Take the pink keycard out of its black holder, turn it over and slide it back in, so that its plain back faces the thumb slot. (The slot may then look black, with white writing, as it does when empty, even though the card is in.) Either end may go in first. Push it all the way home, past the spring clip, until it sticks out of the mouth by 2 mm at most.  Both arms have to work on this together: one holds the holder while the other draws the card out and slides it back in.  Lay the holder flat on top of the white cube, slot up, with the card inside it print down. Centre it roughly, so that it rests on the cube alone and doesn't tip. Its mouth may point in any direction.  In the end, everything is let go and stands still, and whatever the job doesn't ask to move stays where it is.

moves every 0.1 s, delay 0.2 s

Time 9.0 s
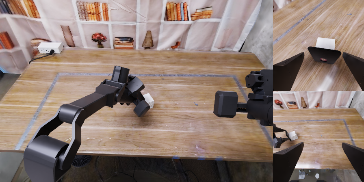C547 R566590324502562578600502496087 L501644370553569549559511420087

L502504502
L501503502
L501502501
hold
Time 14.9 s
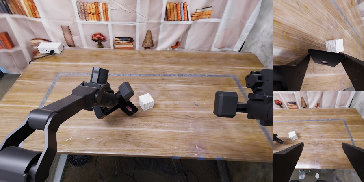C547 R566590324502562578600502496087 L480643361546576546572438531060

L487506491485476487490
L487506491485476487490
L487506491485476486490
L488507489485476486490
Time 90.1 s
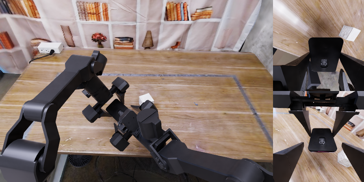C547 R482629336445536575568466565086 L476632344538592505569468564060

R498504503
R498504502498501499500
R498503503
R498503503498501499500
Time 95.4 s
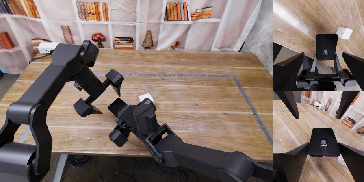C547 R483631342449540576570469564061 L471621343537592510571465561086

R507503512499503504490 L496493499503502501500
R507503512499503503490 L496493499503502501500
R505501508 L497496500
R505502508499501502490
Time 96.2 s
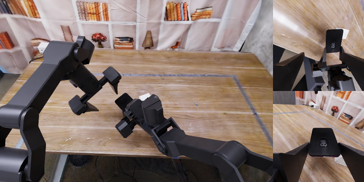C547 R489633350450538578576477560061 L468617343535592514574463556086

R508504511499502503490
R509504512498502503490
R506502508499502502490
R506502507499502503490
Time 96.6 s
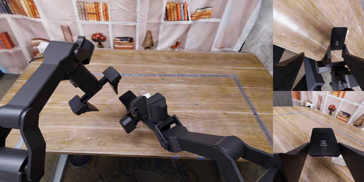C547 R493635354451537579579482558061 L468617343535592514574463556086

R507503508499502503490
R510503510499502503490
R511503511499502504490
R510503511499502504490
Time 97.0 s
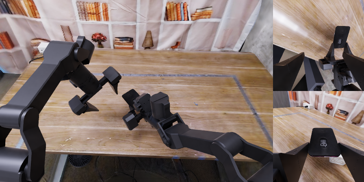C547 R496636358452537580582486556061 L468617343535593514574463556086

R509503510499502503490
R509502509499502503490
R506502507
R505501506500501502490
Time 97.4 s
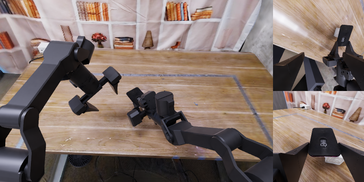C547 R500637361453536581584490554061 L468617343535593514574463556086

R507502506500501502490
R506502505499501503490
R506501505
R506501505499501502490
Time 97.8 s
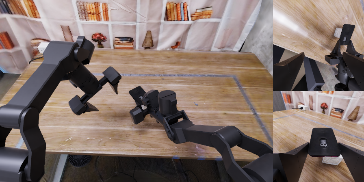C547 R502638364453535581585493552061 L468617343535593514574463556086

R505502505
R505502504500501501490
R503500504
R504502503500501502490
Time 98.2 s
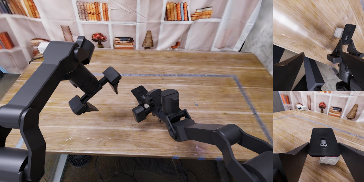C547 R505639366453535581586495551061 L468617343535593514574463556086

R503500503
R503501503
R503502503499501501490
R503501503
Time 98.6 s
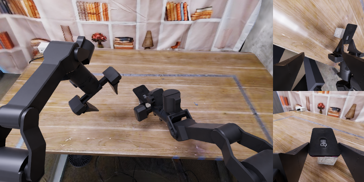C547 R506639367453534582586497550061 L468617343535593514574463556086

R504501503
R504501503500501501490
R503502503
R502502503499500501490
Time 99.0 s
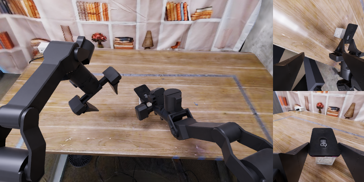C547 R507639368454534582587498549061 L468617343535593514574463556086

R503501503
R502499502
hold
hold
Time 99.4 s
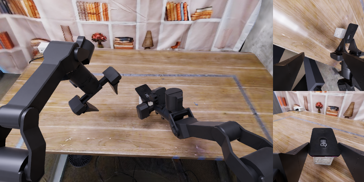C547 R508640369454534582587499549061 L468617343535593514574463556086

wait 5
R501504499
R502506498
R502507498
R502507498
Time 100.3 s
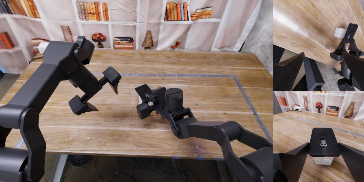C547 R508641368454534582587499549061 L468617343535593514574463556086

R502505499
R503505498
R503505498
R502504499
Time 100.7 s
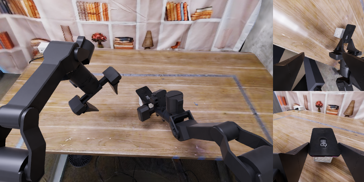C547 R509643368454534582587499549061 L468617343535593514574463556086

R501505500
R501504500
R500505500
R501505500
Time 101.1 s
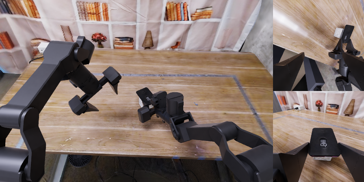C547 R509645368454534582587499549061 L468617343535593514574463556086

R500505500
R501505500
R501504500
R501504500
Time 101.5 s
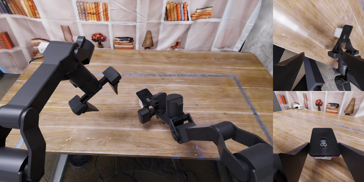C547 R509647368454534582587499549061 L468617343535593514574463556086

R501502500
hold
hold
hold
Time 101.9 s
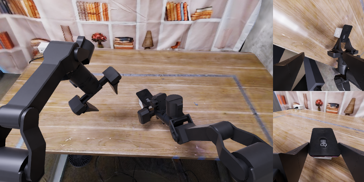C547 R509647368454533582587499549061 L468617343535593514574463556086

hold
R500501500500500501526
R500501500500500500526
R500501500500500500525
R500500500500500500505
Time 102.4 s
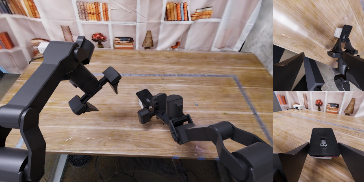C547 R509647368454534582587500549081 L468617343535593514574463556086

R500498501
hold
hold
hold
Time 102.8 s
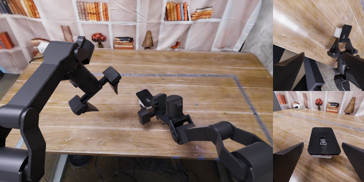C547 R509648368454534582587500549086 L468617343535593514574463556086

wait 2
R501496496
R504491493
R505489491
R505489491
R506488491
R505488492
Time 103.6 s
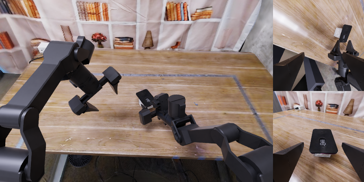C547 R511644365454534582587500549086 L468617343535593514574463556086

R503492494
R503492494
R505490493
R505488491
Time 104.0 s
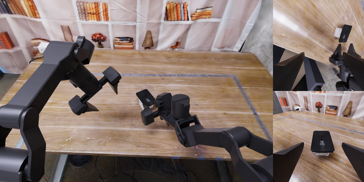C547 R512640362454534582587500549086 L468617343535593514574463556086

R505488491
R504488491
R505489491
R503493494
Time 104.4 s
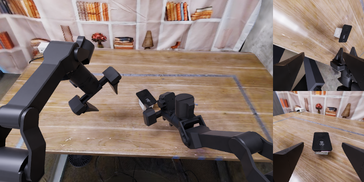C547 R514635358454533582587500549086 L468617343535593514574463556086

R502497498
hold
hold
hold
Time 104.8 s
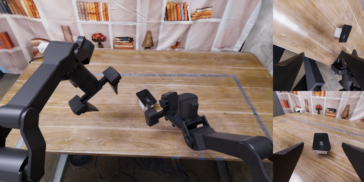C547 R515633357454533582587500549086 L468617343535593514574463556086

hold
hold
hold
hold
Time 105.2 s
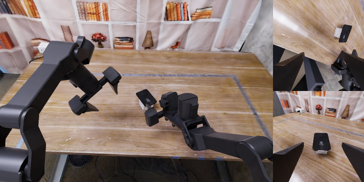C547 R515633357454533582587500549086 L468617343535593514574463556086

hold
hold
hold
hold
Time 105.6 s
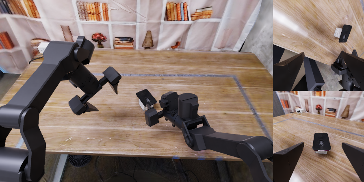C547 R515633357454533582587500549086 L468617343535593514574463556086

hold
hold
hold
hold
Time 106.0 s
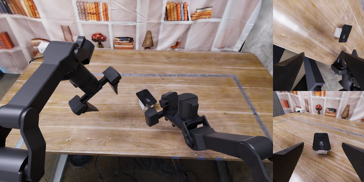C547 R515633357454533582587500549086 L468617343535593514574463556086

done
